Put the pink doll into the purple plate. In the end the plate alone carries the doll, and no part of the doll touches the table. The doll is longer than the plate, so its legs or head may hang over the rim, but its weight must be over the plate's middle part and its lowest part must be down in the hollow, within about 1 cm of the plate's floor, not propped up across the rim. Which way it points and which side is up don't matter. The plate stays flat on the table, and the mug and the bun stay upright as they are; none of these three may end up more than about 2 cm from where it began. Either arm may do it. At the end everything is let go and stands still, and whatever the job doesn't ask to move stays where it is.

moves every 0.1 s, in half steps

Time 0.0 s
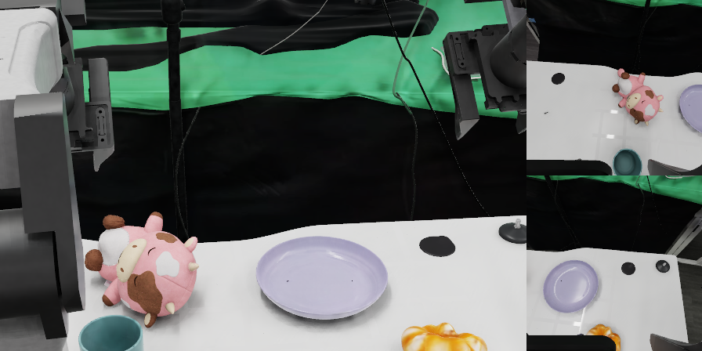C529 R569605467488569571598498519074 L446604443486570570598501519073

L505510511500500502477
L509518523500500502477
L521546555497502506487
L531576585492502511508
L539608612486502516500
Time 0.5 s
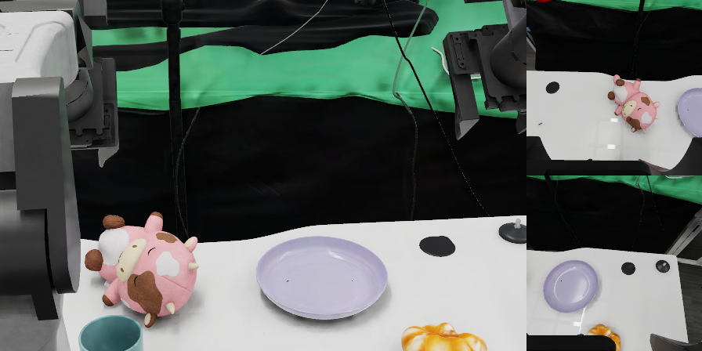C529 R569605467488569571598498519074 L450608452487569571599504515049

L538622622483500520500
L533618628486498526500
L531600633492498529500
L528590639495500534500
L526592637495504536500
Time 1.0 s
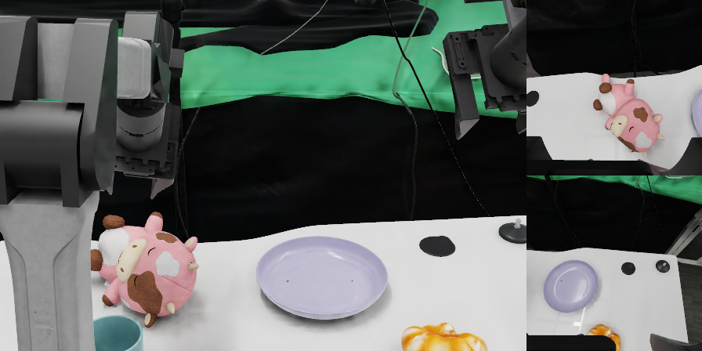C529 R569605467488569571598498519074 L460631477479574564598520509048

L521602632491506539500
L518614623486506541500
L508610604485506538500
L501604585485506534500
L489582549486504526500
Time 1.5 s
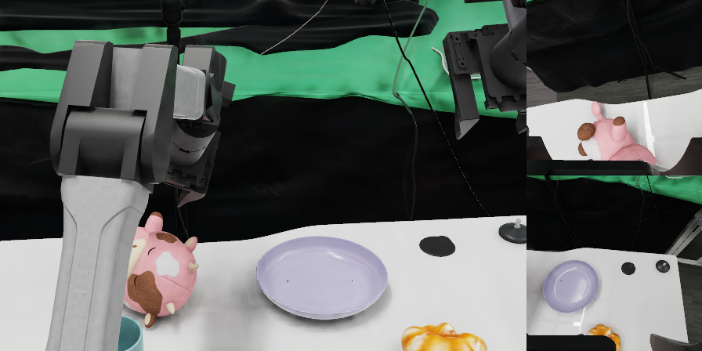C529 R569605467488569571598498519074 L464649502469571563593537503048

L484564528489502519500
L485548504488502513500
L488540496488500511500
L493538491489500509500
L494542487489500509500
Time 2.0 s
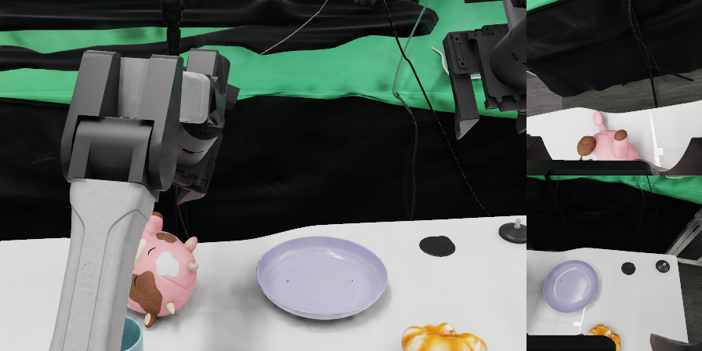C529 R569605467488569571598498519074 L463650506467570564591541503048

L492548485487500508500
L492548485487500506500
L492544485487500506500
L496532487489500505500
L497514490494500503500
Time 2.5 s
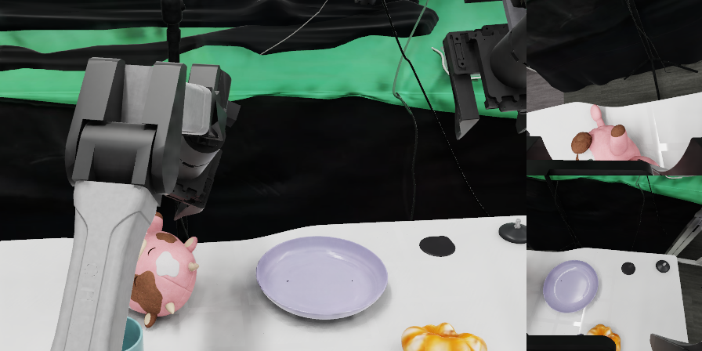C529 R569605467488569571598498519074 L462656504465572560590544501048

L499502494
L499498494
L501498494
L501498496
L501498496
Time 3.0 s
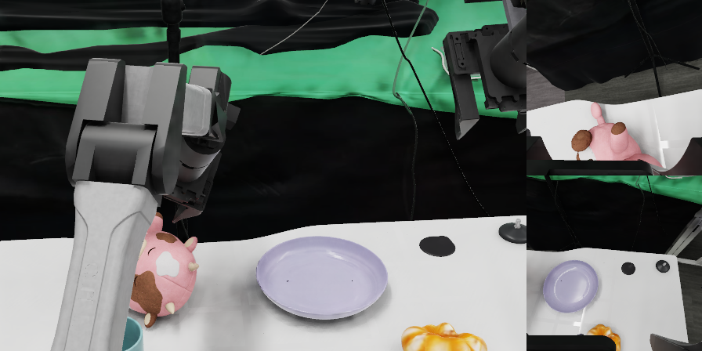C529 R569605467488569571598498519074 L462656504464572559590544500048

hold
L502496500
L502496500
L502496500
L502496502
L502496502
L501502510
L502510518
L498526532
L494544544
